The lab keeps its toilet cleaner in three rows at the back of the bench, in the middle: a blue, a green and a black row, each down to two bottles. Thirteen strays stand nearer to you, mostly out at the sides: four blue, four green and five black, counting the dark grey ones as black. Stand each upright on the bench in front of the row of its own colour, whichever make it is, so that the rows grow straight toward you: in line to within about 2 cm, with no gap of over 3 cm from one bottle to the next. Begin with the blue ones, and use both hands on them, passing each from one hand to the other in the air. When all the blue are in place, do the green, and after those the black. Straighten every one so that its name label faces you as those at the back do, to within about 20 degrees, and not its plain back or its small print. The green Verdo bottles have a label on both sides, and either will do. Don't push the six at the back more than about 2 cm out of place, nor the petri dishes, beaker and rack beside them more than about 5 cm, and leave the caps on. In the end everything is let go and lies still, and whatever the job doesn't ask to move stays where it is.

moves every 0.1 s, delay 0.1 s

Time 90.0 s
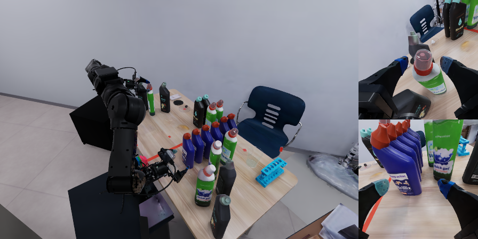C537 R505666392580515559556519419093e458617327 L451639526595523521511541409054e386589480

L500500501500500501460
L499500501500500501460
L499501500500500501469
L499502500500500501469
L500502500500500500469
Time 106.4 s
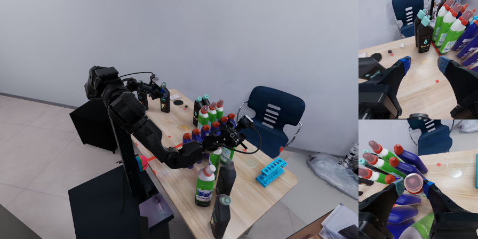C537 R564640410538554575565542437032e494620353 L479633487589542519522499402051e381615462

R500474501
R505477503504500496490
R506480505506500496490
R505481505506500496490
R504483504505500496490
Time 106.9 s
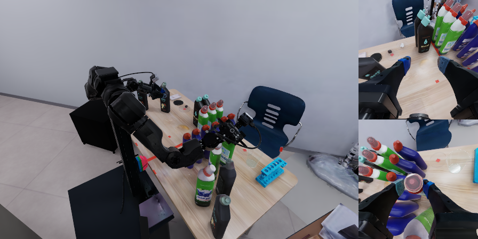C537 R563638409536558573564541436031e494619352 L479633487589542519522499402051e381615462

R504484504505500497490
R503486503504500497490
R503490501503500498490
R502495500
R501498500
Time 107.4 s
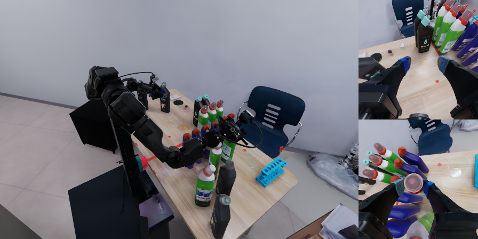C537 R564634410537554575566542437031e495618352 L479633487589542519522499402051e381615462

hold
hold
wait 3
R499488501
R498475502
R495456505
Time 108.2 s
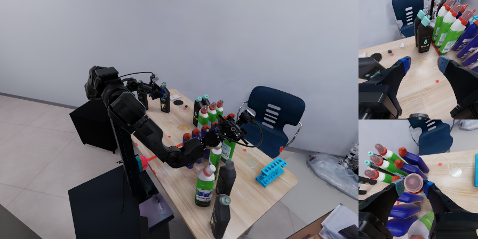C537 R563631410536555575565543437031e496617352 L479633487589542519522499402051e381615462

R493444508
R491439509
R491439509
R490441510
R488442512
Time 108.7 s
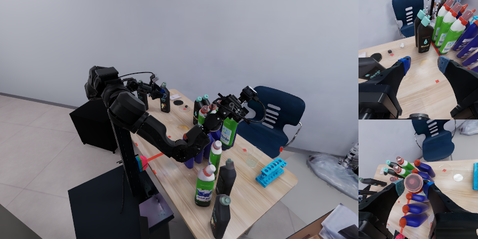C537 R559603413537554576566543438031e502609354 L479633487589542519522499402051e381615462

R484445516
R482448519e515468505
R479465524e510475502
R476480526
R485495517497502499490
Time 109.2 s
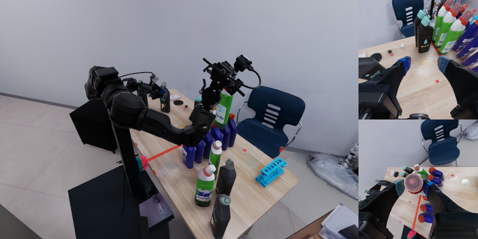C537 R550582422537553576566543438031e508598358 L479633487589542519522499402051e381615462

R482499520498499499490
R478501523499496499490e502497504
R473502527499493499490e502497505
R483503517499496500490
R485504515499495499490
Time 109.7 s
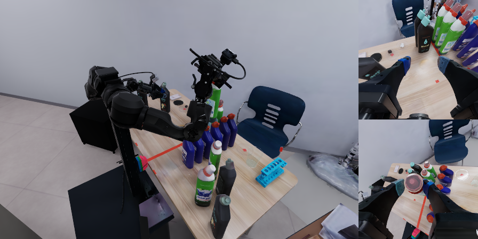C537 R539582433530554579571542444031e509597360 L479633487589542519522499402051e381615462

R479505520500492499490
R477506521499491500490
R479517520499493501490
R484526518499497500490
R485531518499498500490
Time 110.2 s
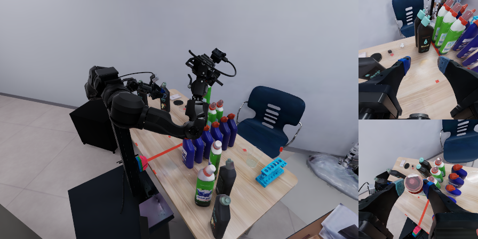C537 R528587442520553583578542454031e508601364 L479633487589542519522499402051e381615462

R487536515498501500490
R491538512499505500490
R494541511499506500490
R495528507499503500490
R496528505498505500490
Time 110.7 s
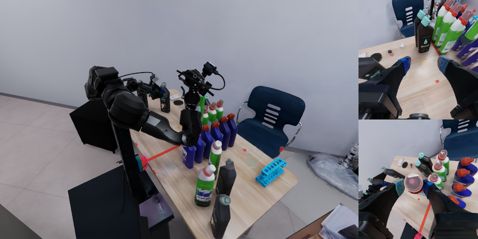C537 R524601446523554581576543451031e504609364 L479633487589542519522499402051e381615462

R500532505499509499490
R498541507499509499490
R495530505499504501490e484522505
R495529504499505501490e482523507
R500530505501508499490
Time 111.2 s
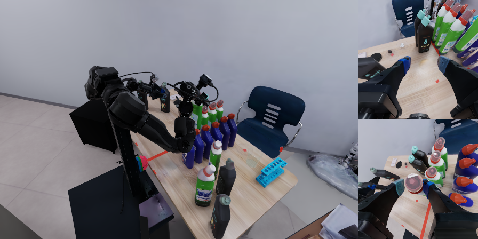C537 R524615449532554578570542442031e498618364 L479633487589542519522499402051e381615462

R500538505500510499490
R496529503498505501490
R495529503498504501490e477519508
R499527504500506499490e473522510
R499529504500507500490
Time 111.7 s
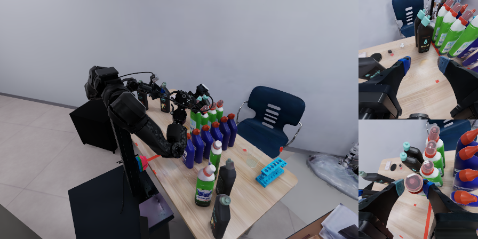C537 R524628450542553574563542435031e490626365 L479633487589542519522499402051e381615462

R497523502499504501490
R498517501
R500514501e482510505
R498515501e480511507
R497513501
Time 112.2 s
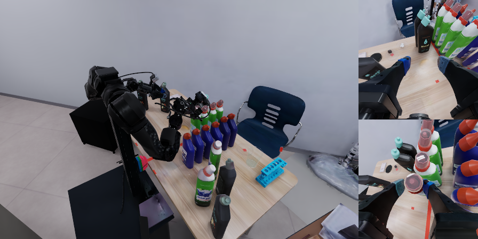C537 R524636451543554572560542432031e483630367 L479633487589542519522499402051e381615462

R498511500
R500508500
R499508501
R498509501e487505505
R498507501e487505506
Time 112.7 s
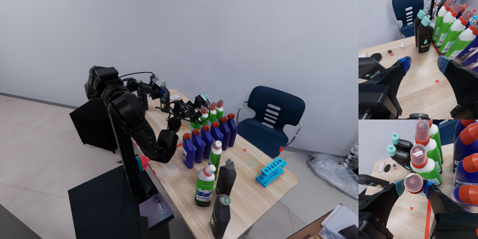C537 R524640451544553573561542433031e479632367 L479633487589542519522499402051e381615462

R497507500
R497507499
R496507499
R496507500
R496507500
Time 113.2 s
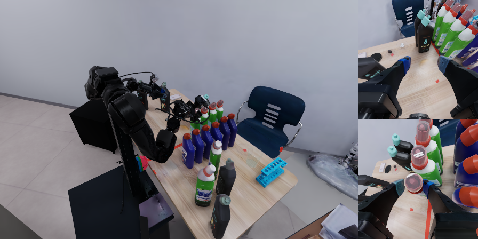C537 R524640451544552573561543433031e477633369 L479633487589542519522499402051e381615462

R497507499
R498506499
R498505499
R498504499
R499503499
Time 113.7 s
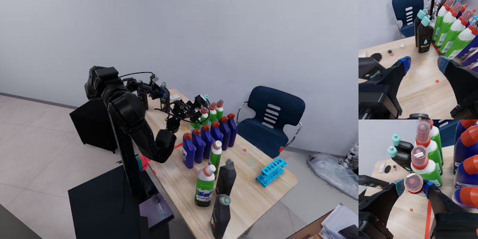C537 R524640451545552573561542433031e477633369 L479633487589542519522499402051e381615462

R499503499
R499503499
R499503499
R499502500
R499502500
R499502500
R499502500
R499502500
R499502500
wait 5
R499501500499500500521
R499501500499500500521
R500501500500500500518
R504493501503501498500
R504493501
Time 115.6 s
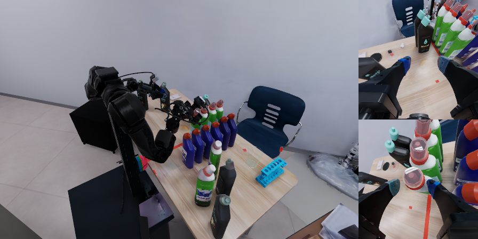C537 R523642451543554572561541432051e476633369 L479633487589542519522499402051e381615462

R502494500
R502495500
R496489490
R489483481
R488481472500501500500
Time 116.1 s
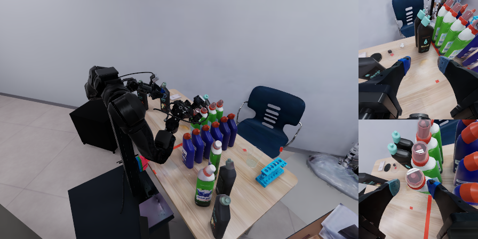C537 R521638448544553573561542433051e475634366 L479633487589542519522499402051e381615462

R489482468
R498487465500502502500e487502482
R504492464500503504500e485502485
R508494463501505504500
R508494463501505503505
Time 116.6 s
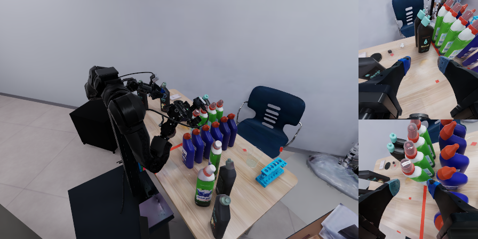C537 R521633432544555571556545430051e472633357 L479633487589542519522499402051e381615462

R509495462500505503505
R510495462500505503500
R510495462500506503500
R510496461500506503500e490496485
R509496462499506502500
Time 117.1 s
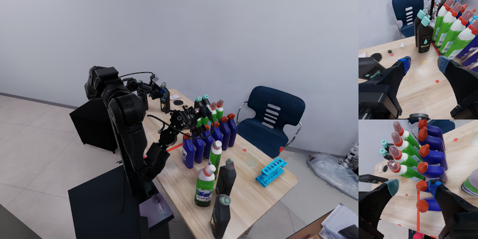C537 R525631413546557568546550427055e468631348 L479633487589542519522499402051e381615462

R510496462499507502500
R509496462499507502500
R510496461498507501500
R509498463498506502505e495488479
R508500468498506502505e496487478
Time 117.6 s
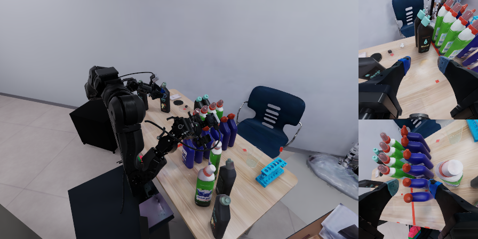C537 R529629394551560562536550421058e464629341 L479633487589542519522499402051e381615462

R508503472497506502500
R506502478499504503500
R505501484499503502500
R505503488
R504504490499501501500e499494491
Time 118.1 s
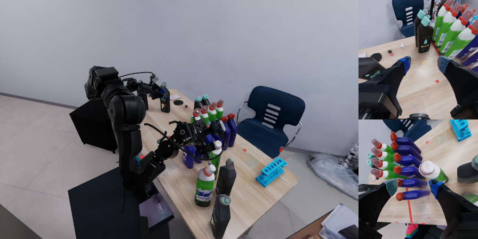C537 R532629386553562558530550419059e463626336 L479633487589542519522499402051e381615462

R504505491499502502500e499493491
R504505491499502502500
R503504492
R504504492499502501500
R504504493
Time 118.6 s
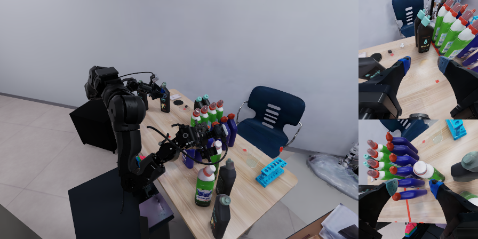C537 R534631383552564557527550418059e463624334 L479633487589542519522499402051e381615462

R503503495
R502502496
R501500498
hold
hold
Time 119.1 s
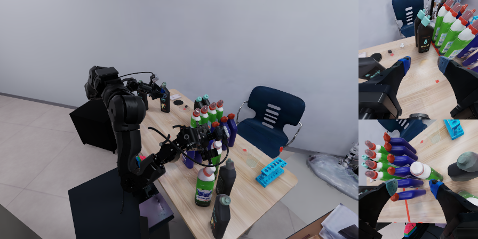C537 R535632382552565556526550417059e464624335 L479633487589542519522499402051e381615462

R508508505499499501500
R514516511499497501500
R516520517500497501500
R515519516
R512517515
R508511511
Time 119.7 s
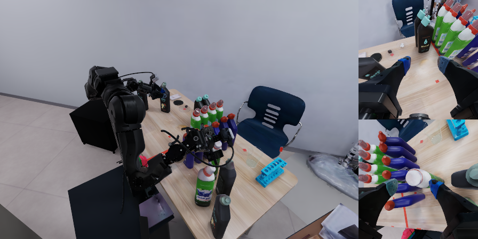C537 R541639387551565556528549417059e468625336 L479633487589542519522499402051e381615462

R503505506500499500460
R500501503500499500460
R500500501500500500460
R500500501500500500467
R500500501500500500467
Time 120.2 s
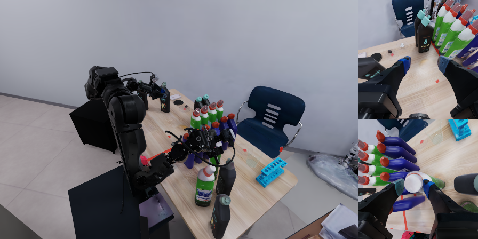C537 R542640389551565556528549418033e470625337 L479633487589542519522499402051e381615462

R500500501500499500467
R500485501
R500470501
R501473502
R505478504502500494490
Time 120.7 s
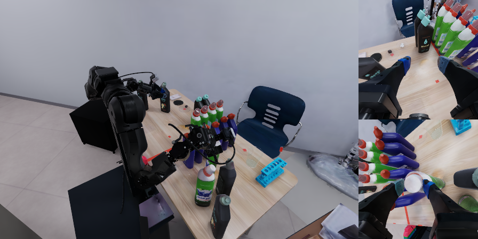C537 R541637388547569556526549417033e472624337 L479633487589542519522499402051e381615462

R505487502502501495490
R503490502502500497490
R503491502502500497490
R503491502502500497490
R503492501501500497490
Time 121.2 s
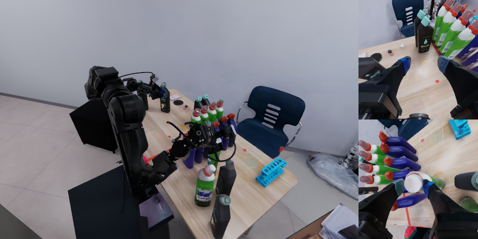C537 R541635389549567556527549417033e472624336 L479633487589542519522499402051e381615462

R502494501
R501497501
hold
hold
hold
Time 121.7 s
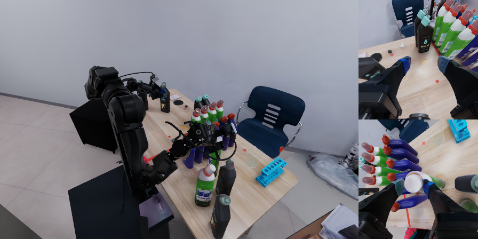C537 R542634389550566556528549417033e472624336 L479633487589542519522499402051e381615462

hold
R495494498500499500490
R489489495500498500490
R478494489500496500490
R469503485499495501490
R468508485499495502490
R465509489500493502490
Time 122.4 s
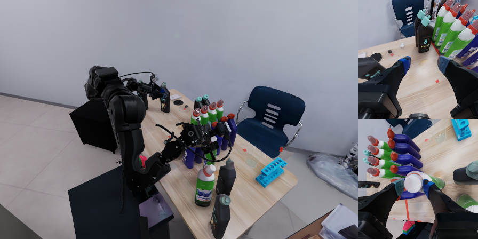C537 R532631385546566560534549420033e464623334 L479633487589542519522499402051e381615462

R464508491500492501490
R464508493499492501490
R464508502499488502490e472492493
R464507510500485502490e478489491
R472506509500488502490
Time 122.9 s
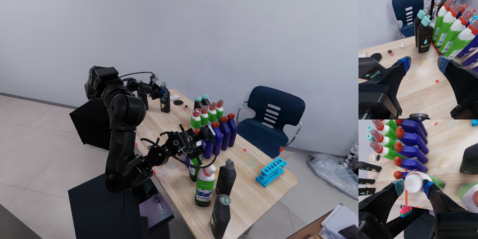C537 R515633384534565568550549428033e452623332 L479633487589542519522499402051e381615462

R475506513500488502490
R474506521500485501490
R478505518501488502490
R478504520501488503490e505492491
R478504524500485502490e512491489
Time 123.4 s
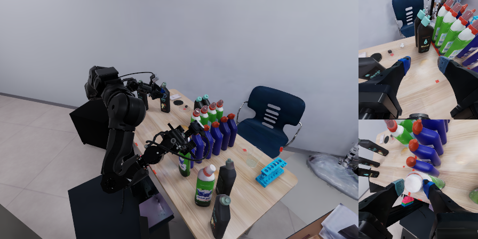C537 R506634392521565573563548439033e451621330 L479633487589542519522499402051e381615462

R480504520500487502490
R480503522500487503490
R480502527500485501490
R483501523501488502490
R484500524501488502490
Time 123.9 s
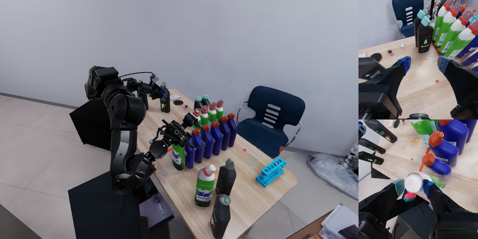C537 R497635403501565576576549457033e460619329 L479633487589542519522499402051e381615462

R484500528499486501490
R486499523500488502490
R493500525501493502490
R499501531499495502490
R499499533500494502490
